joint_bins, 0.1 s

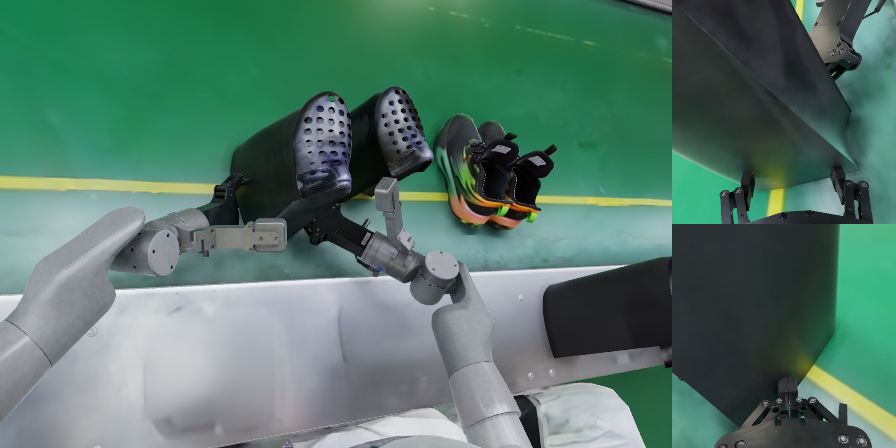R joints 3 51 -17 -72 44 1 50, 470 -297 9, 60 70 -38, 70 -69 -16, 0. L joints -34 6 60 -73 6 13 -25, 469 -195 20, 39 -80 -45, -87 -16 -47, 70. Camera 157 203 926, 26 -51 -82, -16 -86 49

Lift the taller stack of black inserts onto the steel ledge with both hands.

126 129 128 127 129 127 129 0 131 130 129 122 129 133 130 255
